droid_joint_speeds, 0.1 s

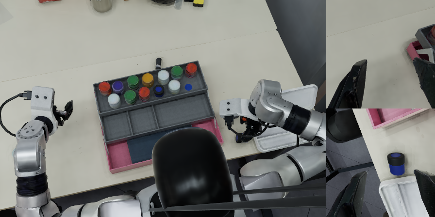R joints -42 -84 36 -37 18 68 81, 175 -205 82, -19 18 -97, 93 -28 -23, 55. L joints -17 70 19 -12 -59 65 -19, 334 271 141, 76 -27 -58, -33 -94 1, 55. Camera -66 72 950, 37 -8 -92, -20 -98 0

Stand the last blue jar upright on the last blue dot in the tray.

[-0.94, 0.16, 1.08, -0.73, 0.03, 0.79, -0.73, 0.32, 0.00, 0.00, 0.00, 0.00, 0.00, 0.00, 0.00, 0.33]
